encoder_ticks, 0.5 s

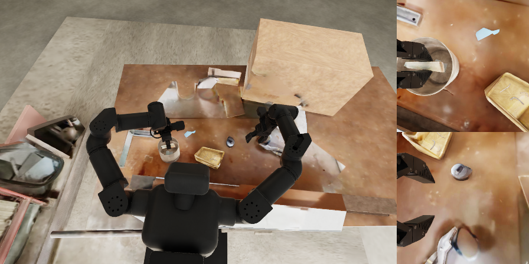R joints -99 -50 105 -58 -112 80 -2, 495 -374 130, -2 16 -99, 14 -98 -16, 73. L joints -111 37 -114 -106 79 72 -20, 418 157 131, 0 1 -100, -95 -31 0, 20. Camera -150 -45 1297, 51 2 -86, 8 -100 2
921,1478,3241,1386,776,2959,2023,73,784,2470,750,844,2947,2872,1819,20

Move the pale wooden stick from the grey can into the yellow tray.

921,1478,3241,1386,776,2959,2023,74,713,2465,727,834,2975,2873,1791,0
